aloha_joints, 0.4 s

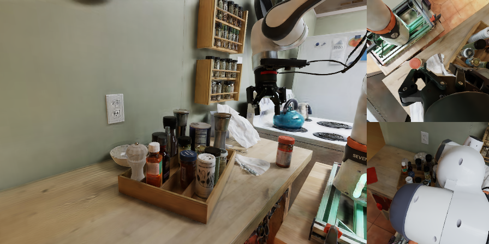R joints 1 -33 3 -158 15 112 34, 281 70 208, -25 19 -95, 62 79 -1, 75. Camera 59 753 327, 66 -71 -24, -73 -69 3
[0.012, -0.568, 0.060, -2.753, 0.256, 1.948, 0.589, 0.84]

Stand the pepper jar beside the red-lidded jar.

[0.067, -0.557, 0.188, -2.733, 0.386, 2.035, 0.855, 0.84]
